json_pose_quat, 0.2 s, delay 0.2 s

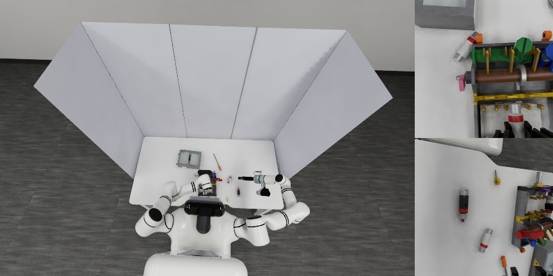R 353 -249 185, 24 60 -76, -14 80 58, 28. L 301 5 67, 17 1 -98, 5 -100 -1, 19. Camera -82 -11 1504, 50 2 -87, 6 -100 1
{"right": {"position": [0.353, -0.249, 0.185], "rotation": [0.138, -0.029, 0.938, 0.315], "gripper": 0.028}, "left": {"position": [0.301, 0.005, 0.067], "rotation": [0.005, -0.996, -0.023, -0.087], "gripper": 0.019}}

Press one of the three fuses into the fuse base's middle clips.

{"right": {"gripper": 0.027}, "left": {"position": [0.302, 0.004, 0.062], "rotation": [0.018, -0.996, -0.026, -0.087], "gripper": 0.008}}
